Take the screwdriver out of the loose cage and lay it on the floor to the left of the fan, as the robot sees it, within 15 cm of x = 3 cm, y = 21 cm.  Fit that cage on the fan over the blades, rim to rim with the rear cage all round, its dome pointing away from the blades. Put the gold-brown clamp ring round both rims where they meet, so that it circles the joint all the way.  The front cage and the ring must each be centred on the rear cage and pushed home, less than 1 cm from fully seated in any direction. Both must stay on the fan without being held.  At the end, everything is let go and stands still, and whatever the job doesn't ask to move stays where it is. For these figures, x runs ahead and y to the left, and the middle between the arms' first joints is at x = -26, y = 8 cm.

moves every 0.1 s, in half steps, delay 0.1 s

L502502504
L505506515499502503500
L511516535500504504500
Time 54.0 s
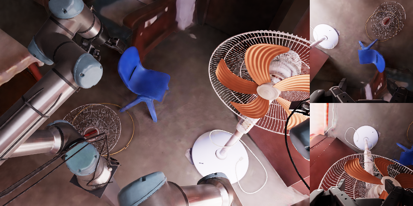C558 R622654338519587545408499540088 L460654413521588543409501542087

L516528561500506509500
L521540587499508512500
L522558613497510517500
L520580640496512519500
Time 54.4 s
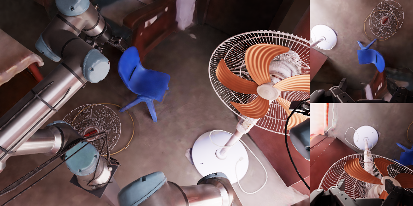C558 R622654338519587545408499540088 L461657419519589542410498544087

L515604662494514522500
L503632685493516525500
L488662700490518526500
L485634658491514519500
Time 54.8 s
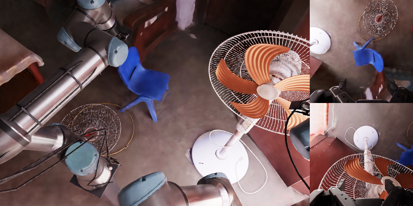C558 R622654338519587545408499540088 L463668438512591539413491549087

L468658665489516520500
L446688670489518520500
L452656635491516515500
L430694647488518518500
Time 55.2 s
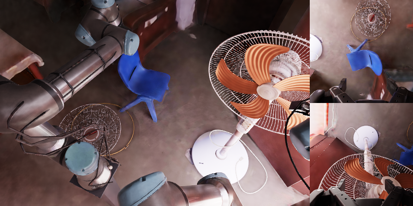C558 R622654338519587545408499540088 L460688458507594534418486555087

L404732650486520517500
L417692618489516514500
L389734619487518515500
L414676582490514511500
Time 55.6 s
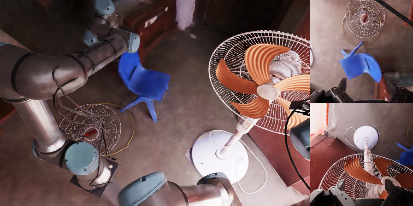C558 R622654338519587545408499540088 L451712475502596529423483562087

L386724583488516512500
L410672558491512509500
L378726556487516510500
L403676538490512507500
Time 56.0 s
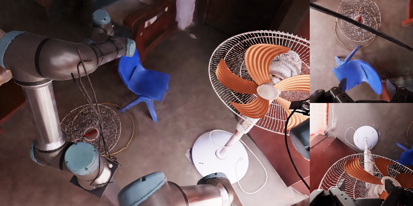C558 R622654338519587545408499540088 L439736485499597525428482567087

L370732533486516508500
L400680520489512505500
L367734506487516506500
L397682500491512504500
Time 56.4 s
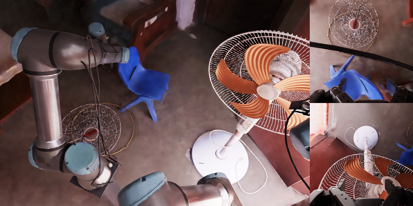C558 R622654338519587545408499540088 L425760490497598520433484572087

L367732482486516504500
L398680482490512502500
L372728458488516503500
L402674462490512502500
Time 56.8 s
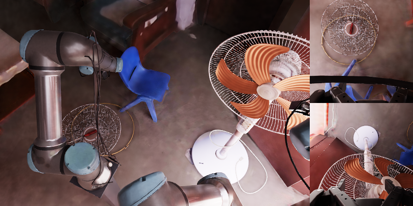C558 R622654338519587545408499540088 L411785489497599515438486577087

L380718437487516501500
L365750409485518500500
L390706420489514500500
L384726396488516499500
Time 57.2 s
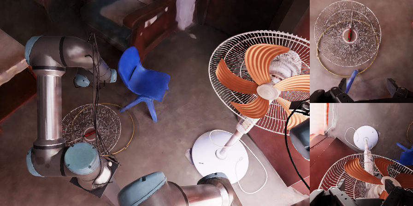C558 R622654338519587545408499540088 L397810482497599510443490581087

L418664418491510500500
L413682397490512498500
L412692379490512498500
L412702360489514496500
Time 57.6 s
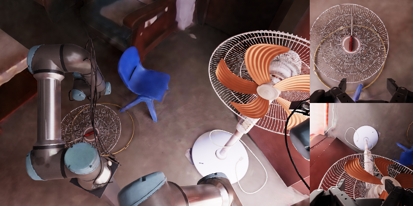C558 R622654338519587545408499540088 L385834471498600506447494585087

L432658386492512497500
L441648386492510497500
L453628394492510497500
L460612404495508498500
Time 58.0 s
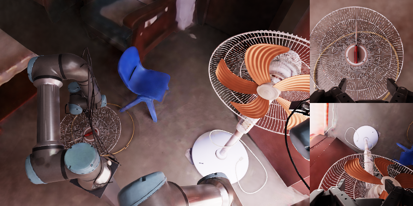C558 R622654338519587545408499540088 L376855456499600502452498587087

L470586423495506498500
L481558447
L491534469
L495518483
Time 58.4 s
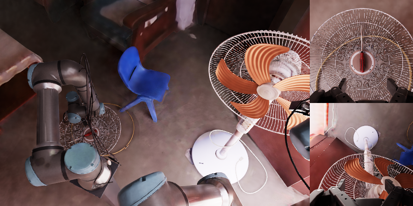C558 R622654338519587545408499540088 L372866447500600500454500589087

L499510492
L498506496
hold
hold
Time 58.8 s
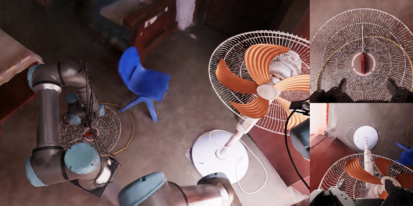C558 R622654338519587545408499540088 L371867445500600499454500589087

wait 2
L499520503
L496570511
L492638517
L490706513500496500500
L490748502
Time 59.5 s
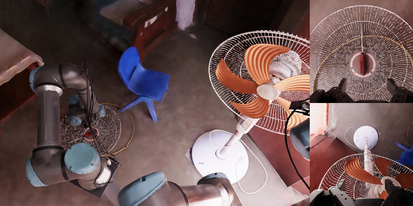C558 R622654338519587545408499540088 L371875446500600500454500589087

L494702496
L497692484
L499650478
L499606483
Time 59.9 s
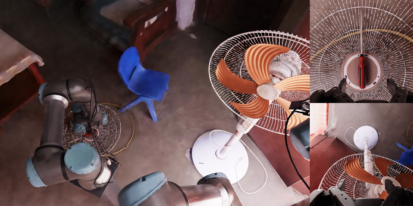C558 R622654338519587545408499540088 L370901447500600500453500588087

L501566487
L501536493
L500518496
L501508497
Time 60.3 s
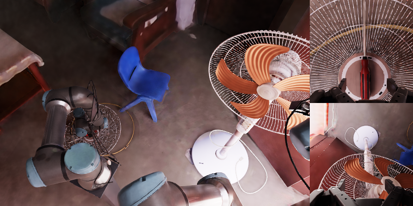C558 R622654338519587545408499540088 L370911445500600500453500588087

hold
hold
hold
L500502500500498500460
